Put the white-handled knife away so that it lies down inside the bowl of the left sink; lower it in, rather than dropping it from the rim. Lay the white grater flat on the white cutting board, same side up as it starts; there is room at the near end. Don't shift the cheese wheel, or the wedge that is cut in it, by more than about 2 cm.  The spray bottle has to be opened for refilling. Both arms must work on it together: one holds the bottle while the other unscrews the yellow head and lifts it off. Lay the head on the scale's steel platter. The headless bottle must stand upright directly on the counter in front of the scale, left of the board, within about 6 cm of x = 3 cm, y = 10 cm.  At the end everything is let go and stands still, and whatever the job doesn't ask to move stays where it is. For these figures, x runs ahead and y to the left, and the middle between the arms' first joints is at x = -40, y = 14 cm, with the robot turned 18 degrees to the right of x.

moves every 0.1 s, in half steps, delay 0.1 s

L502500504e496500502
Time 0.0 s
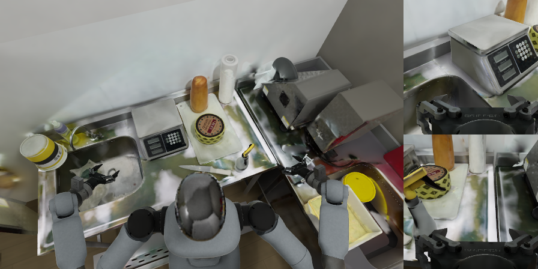C561 R602765362462555574590505543102e610731220 L373765351524558578595504468102e387733209

L511500514500504500500e484496511
L523502529500512502500e467492526
L536504544498516502500e452486538
L545506554498520502500e440482553
L559508563498524504500e435478565
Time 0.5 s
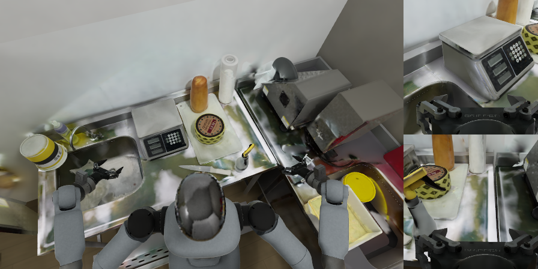C561 R602765362462555574590505543102e610731220 L381765360532559574591505458102e378730218

L571510569496526504500e430474579
L589512572496530504500e426470596
L601518571496534506500e429468609
L615524569494536506500e434466623
L627528562492538506500e442462637
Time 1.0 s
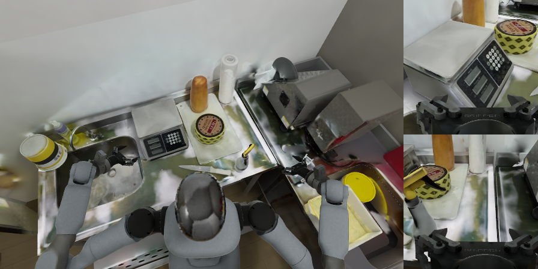C561 R602765362462555574590505543102e610731220 L406768379548563561575507434102e361723243

L637534554492538506500e455460646
L644540543492538506500e469462654
L650546529492540508500e485462659
L653550517492540510500e501464662
L654550503494540508500e517464661
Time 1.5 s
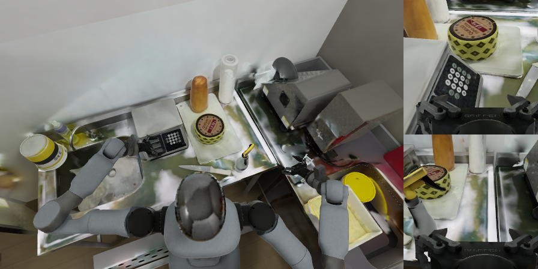C561 R602765362462555574590505543102e610731220 L441777388560570539549506413102e354714279

L650554489494538510500e533464655
L641556477493536512500e547470650
L637556466492536510500e561474641
L624560458494534510500e570478629
L612558453494532510500e575482615
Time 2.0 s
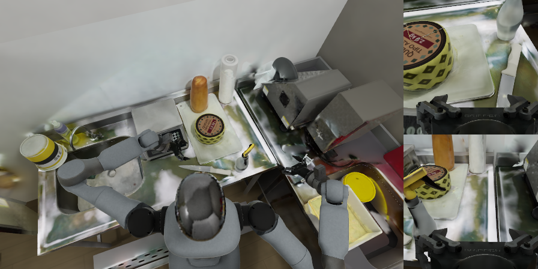C561 R602765362462555574590505543102e610731220 L483792382562577511513504401102e366705320

L600554447496530510500e579486600
L586550450498526510500e576488585
L574544449496522508500e573490571
L560538455496518506500e565494557
L544532464498514506500e552496542
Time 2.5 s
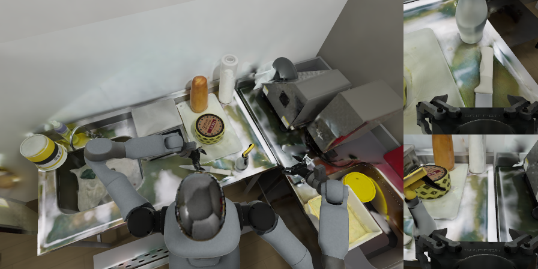C561 R602765362462555574590505543102e610731220 L504803370557582496491502400102e383702341

L531524475500512504500e539498530
L517512485500506502500e523498517
L506506498e508500506
L500502500
hold
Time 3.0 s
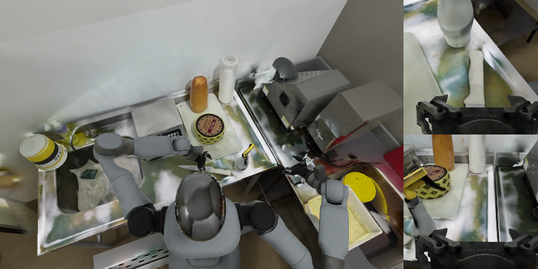C561 R602765362462555574590505543102e610731220 L510807365555583492485501401102e392703348

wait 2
L514526499e517518513
L544570494e544552534
L551580488500502500500e550562538
L528542493e527536519
L508506506
L502496508
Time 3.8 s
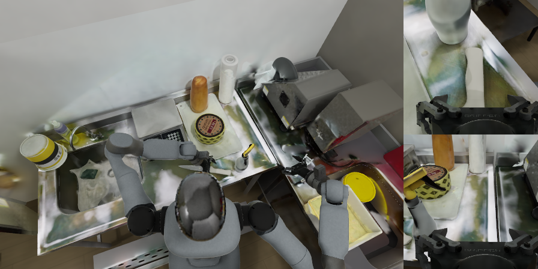C561 R602765362462555574590505543102e610731220 L517819363555583492484501401102e398710352

hold
hold
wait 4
L500500500500500500460
L500500500500500500460
L500500500500500500460
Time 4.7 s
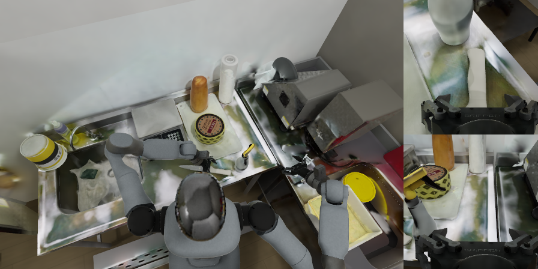C561 R602765362462555574590505543102e610731220 L517819363555583492484501401074e398710352

L500500500500500500460
L500500500500500500460
L500500500500500500460
L500500500500500500460
L500500500500500500460
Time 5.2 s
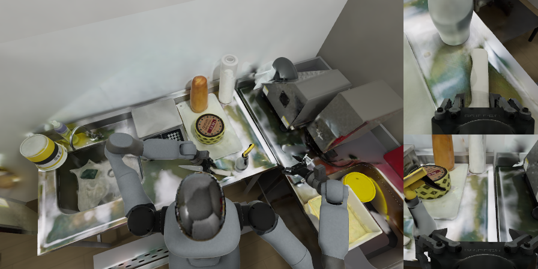C561 R602765362462555574590505543102e610731220 L517819363555583492484501401042e397709351

L500500500500500500460
L486464497
L470428491500498500490
L447420484500496500490e446428456
L431434473500496500490e437430443
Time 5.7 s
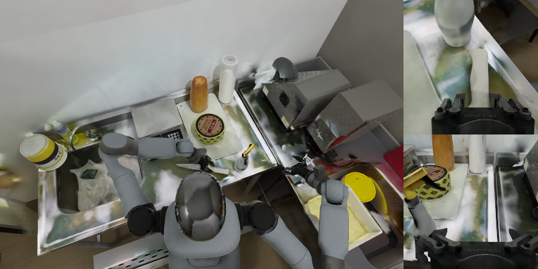C561 R602765362462555574590505543102e610731220 L511808363555583494487501401042e390704345

L417442470500494500490
L418440468498494500490
L418440468498494500490
L421440472500494500490e435460403
L421442472500494500490e439464397
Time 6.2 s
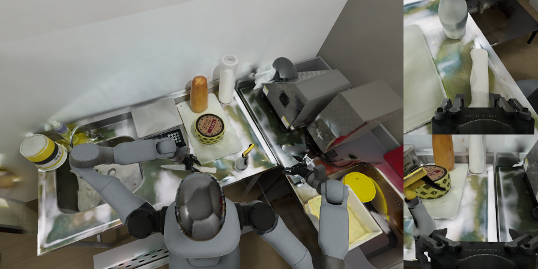C561 R602765362462555574590505543102e610731220 L488793358555583497494501400042e372693324

L421440472500494500490
L421442472500492500490
L423440474500494498490
L423440474500494498490e456534380
L421442478500492500490e465552384
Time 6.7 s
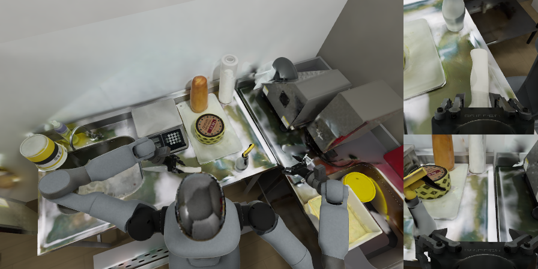C561 R602765362462555574590505543102e610731220 L466777352555583500500501400042e358694298

L457466486
L494488496
L502500496
L502500496
hold
hold
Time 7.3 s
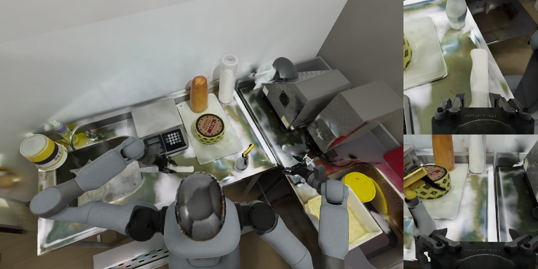C561 R602765362462555574590505543102e610731220 L461773350555583502502501400042e354700286

hold
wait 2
L493500512502498498490e496514490
L466498542506490494490e491546470
L422500580509476488490e487582441
L368510598509462486490e492606412
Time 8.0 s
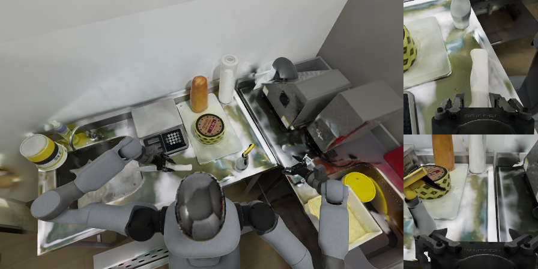C561 R602765362462555574590505543102e610731220 L454773357558581508508504400042e354708278

L310534587508450490490e505614386
L260560553502442498490e522606367
L240580498492438502490e536586364
L251586449486442505490e544562372
L296576425486452505490e543538396
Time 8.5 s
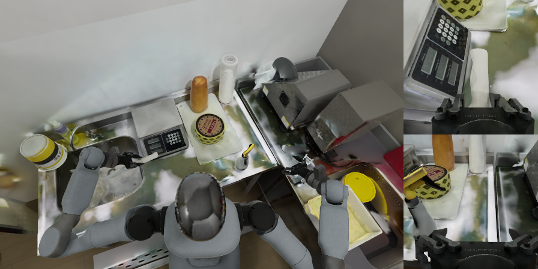C561 R602765362462555574590505543102e610731220 L396789363548581533553504415042e358730252

L373548440490470502490e531518434
L447518472496488500490e513506475
L488502495
L496500498
L496500498
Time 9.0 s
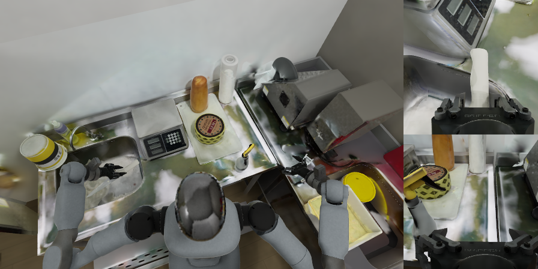C561 R602765362462555574590505543102e610731220 L380795356543583536563501423042e363735240

L496500498
L496502498
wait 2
L496504502e500502502
L487514513502492498490e502510504
L473530525504486496490e504520506
L460550534504480492490e506532510
L450568540504474490490e507540514
L444586545504470490490e509548518
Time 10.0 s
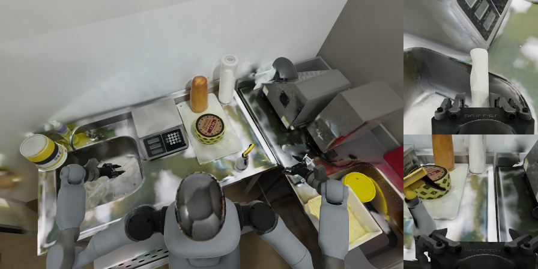C561 R602765362462555574590505543102e610731220 L372804363541580544573500432042e364741243

L442602549504468490490e511554526
L444616549502466490490e511556532
L448630546500466492490e512556539
L456638544498470494490e512556547
L464642540494472496490e513554555
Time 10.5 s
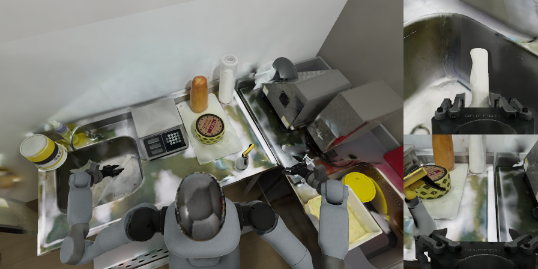C561 R602765362462555574590505543102e610731220 L358834375532576556590495456042e367754251

L470638537492474500490e513548559
L478630535492478502490e513542561
L480616533492482504490e513536561
L479602529492486508490e511530560
L481582525494488510490e508522552
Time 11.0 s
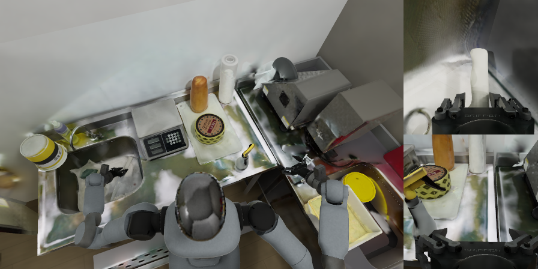C561 R602765362462555574590505543102e610731220 L352866384518581556596496474042e370765265

L485564521494492508490e508514544
L489544515494494506490e506510536
L488524511498496504490e503506522
L494508504e500502508
L496502502
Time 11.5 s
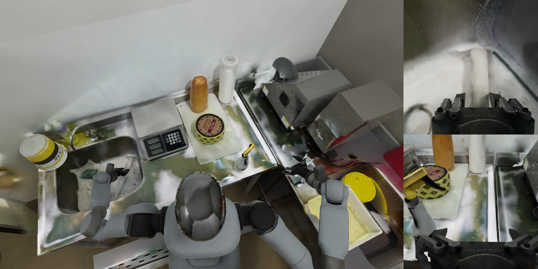C561 R602765362462555574590505543102e610731220 L350876387512583554598500478042e372768273

L498498504
L500498504
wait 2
L500504502
L500508502
L500512500
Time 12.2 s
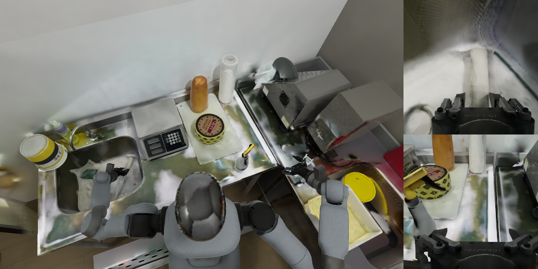C561 R602765362462555574590505543102e610731220 L350877388512583554598500478042e372768274

L500510498
L500510498
L500512500
L500512500
L500506498
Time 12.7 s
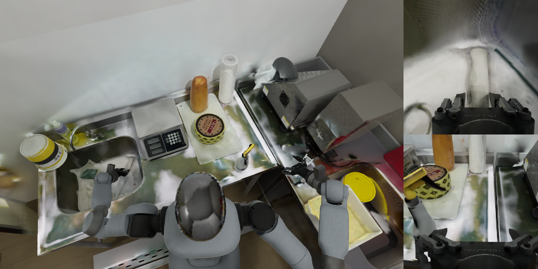C561 R602765362462555574590505543102e610731220 L350879388512583554598500478042e373770275

L498506498
L500510498
L500512498
L500500500
L500500500500500500490
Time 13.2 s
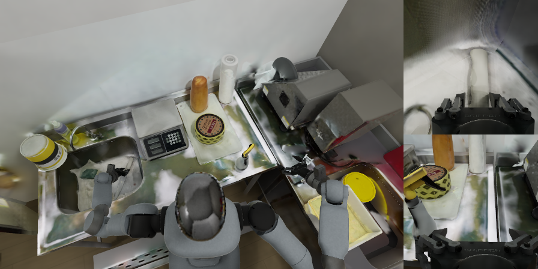C561 R602765362462555574590505543102e610731220 L349880389512583555598500478042e373770276

hold
hold
hold
L500502498500500500521
L500502498500500500521
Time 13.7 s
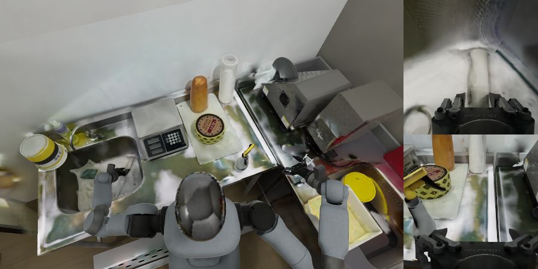C561 R602765362462555574590505543102e610731220 L349880389512582555598501478043e373770276

L500502498500500500518
L500502498500500500507
hold
hold
hold
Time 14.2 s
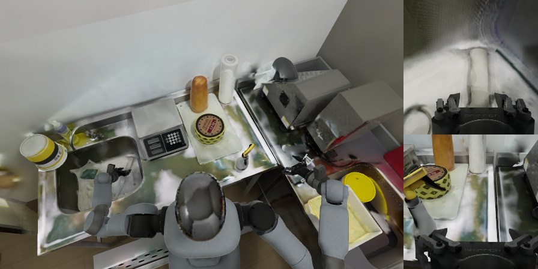C561 R602765362462555574590505543102e610731220 L349880389512582555598501478061e372768274

hold
L498454490
L497410480
L499382484502510502540
L515380485502516500540
L519388475500516500530
L519388475502518500511
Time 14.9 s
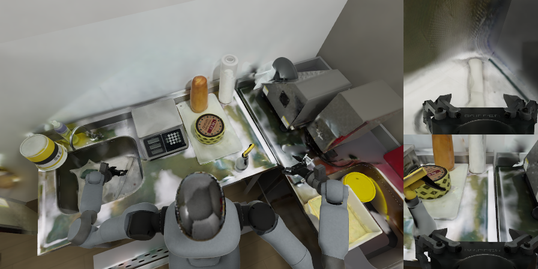C561 R602765362462555574590505543102e610731220 L349855381515583554596500473100e364753263

L519388473502520500500
L517390473500518502500e473404469
L519390473500518502500e484424467
L521390471500520500500
L517390471500518500500
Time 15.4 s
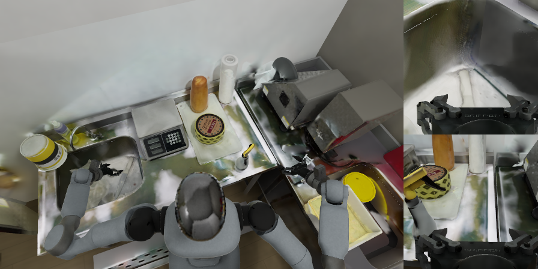C561 R602765362462555574590505543102e610731220 L352827373523583551591500458101e358735253

L515390473502516500500
L515388475502516500500
L515390473502516500500
L509434488502510500500
L504480498
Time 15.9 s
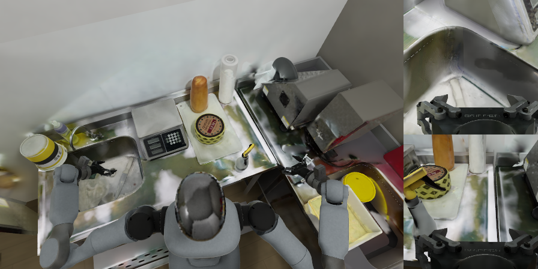C561 R602765362462555574590505543102e610731221 L354802367530582548585501447101e360732245

L506502498
L504500500
L504500500
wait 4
R484508505502494500500e504502506
R441530517506480502500e517506517
R387552523512464505500e530512535
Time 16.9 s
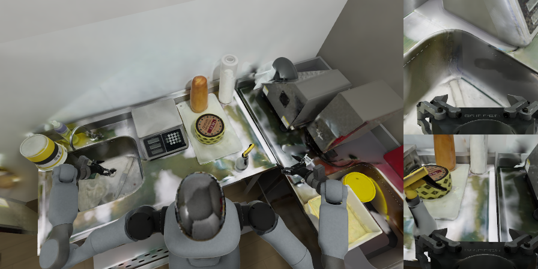C561 R598768363458553573587503548102e611732223 L355802366530583548584501446101e360732245

R349564517514452509500e536514546
R338560499515450511500e538514550
R355546487514456509500e532510543
R403530484508472508500e519506529
R460512492502488504500e509502514
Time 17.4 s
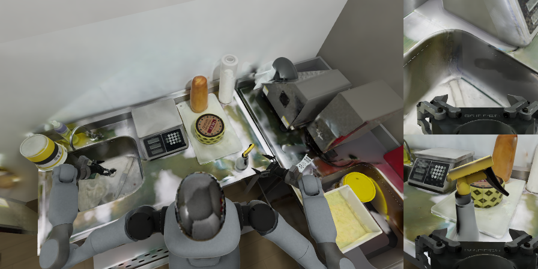C561 R564780363429541558563501577102e618734231 L355802366530583548584501446101e360732245

R492502498
hold
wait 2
R485508515e509504514
R452524540e528508547
R424540552e541506572
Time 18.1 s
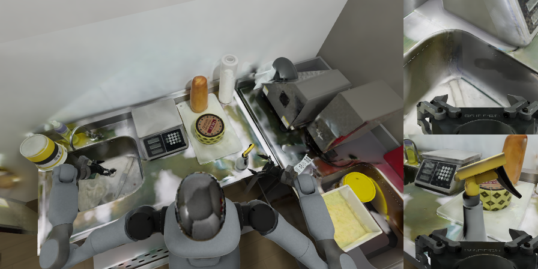C561 R560783367429540558564500577102e621735236 L355802366530583548584501446101e360732245

R432534535e535502562
R465516512e515498529
R490504500
hold
hold
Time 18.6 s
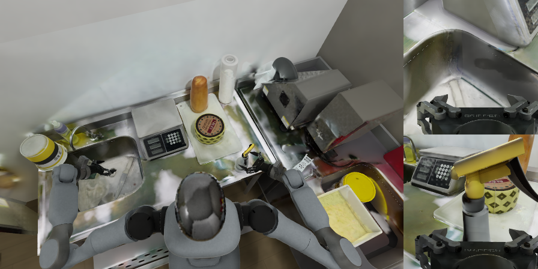C561 R551787372429540557563500578102e626736245 L355802366530583548584501446101e360732245

hold
R498500500500500500460
R498500500500500500460
R500500500500500500460
R500500500500500500460
R500500500500500500460
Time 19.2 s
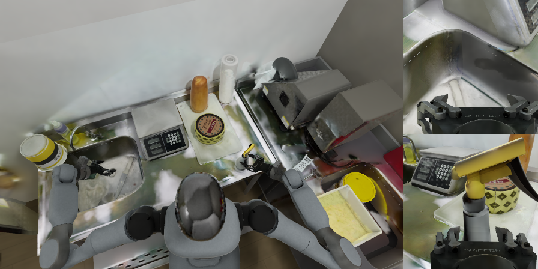C561 R551787372428540557562500578055e626736245 L355802366530583548584501446101e360732245

R500500500500500500460
R500500500500500500460
R500500500500500500460
R500500500500500500460
R488466501500498500490
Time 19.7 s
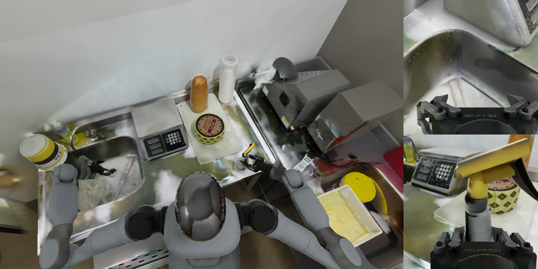C561 R551787372428540557562500578045e627735246 L355802366530583548584501446101e360732245

R474432503500494500490
R442418507504484502490
R422428510504476500490
R416436508502474500490
R416438508502476500490
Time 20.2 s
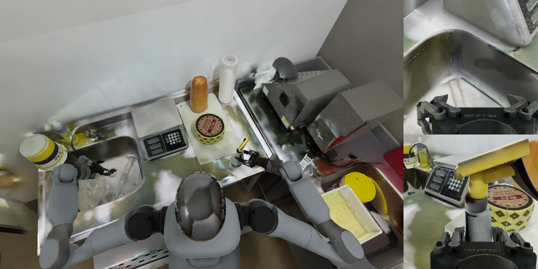C561 R539773373422541548553502585045e630732254 L355802366530583548584501446101e360732245

R416442508502476500490
R416440506502476500490
R418442508502476498490
R418442510502476498490
R420442510502476500490
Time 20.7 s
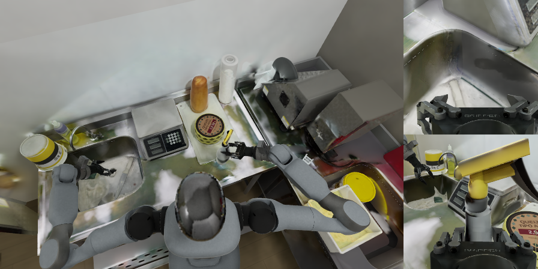C561 R516757374413540529532502595045e637717282 L355802366530583548584501446101e360732245

R420444510504476500490
R454464510504486498490
R486486507
R502496504
R500494502
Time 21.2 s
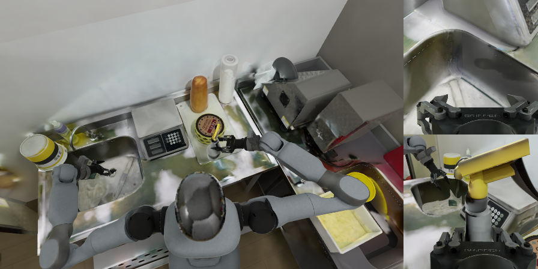C561 R506751375411541520522501597045e635704298 L355802366530583548584501446101e360732245

R500494502
R500494502
R500494502
R500496502
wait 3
R498502502e498496506
R492512510498496498490e493484526
